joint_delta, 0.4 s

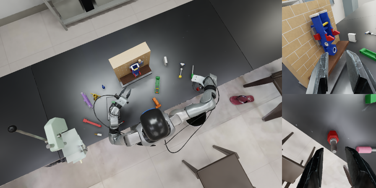R joints -27 -118 70 15 52 3 59, 121 -428 76, 1 1 -100, 65 -76 0, 31. L joints -16 37 5 -42 -29 33 -36, 285 46 188, 57 -82 1, -78 -55 -30, 23. Camera 17 69 1189, 20 -8 -98, -41 -91 -1

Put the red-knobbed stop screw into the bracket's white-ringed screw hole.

R506515510500492502478499 L500500500500500500500499
